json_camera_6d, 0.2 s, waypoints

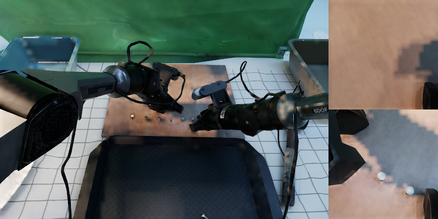R 109 24 664, -32 5 95, 89 -33 32, 6. L 0 -7 697, 22 26 94, 87 38 -31, 0. Camera 531, 3 -67 -74
{"right": {"position": [0.109, 0.024, 0.664], "rotation": [-0.329, -0.942, -0.067, 0.887, -0.332, 0.320], "gripper": 0.006}, "left": {"position": [0.000, -0.007, 0.697], "rotation": [0.437, -0.887, 0.145, 0.873, 0.380, -0.306], "gripper": 0.000}}

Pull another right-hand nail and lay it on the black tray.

{"right": {"position": [0.105, -0.004, 0.647], "rotation": [-0.321, -0.942, -0.092, 0.887, -0.334, 0.318], "gripper": 0.000}, "left": {"position": [-0.007, 0.020, 0.709], "rotation": [0.447, -0.870, 0.210, 0.876, 0.377, -0.302], "gripper": 0.000}}
